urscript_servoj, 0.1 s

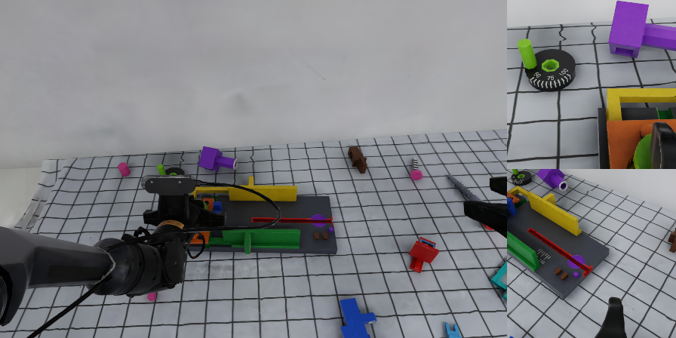R joints -31 62 -38 67 63 -100, 283 -265 237, 69 51 -51, 59 -81 -1, 59. L joints -27 103 -36 -36 -39 17, 406 169 88, 87 -6 -49, -7 -100 1, 10. Camera 24 39 577, 69 2 -72, -1 -100 -4
servoj([-0.5461, 1.0885, -0.6550, 1.1693, 1.0989, -1.7371]) # right
rq_move(105) # right
servoj([-0.4707, 1.8058, -0.6332, -0.6278, -0.6764, 0.2909]) # left
rq_move(228) # left

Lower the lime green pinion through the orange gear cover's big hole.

rq_move(102) # right
servoj([-0.4706, 1.7873, -0.6264, -0.6387, -0.6592, 0.2928]) # left
rq_move(255) # left
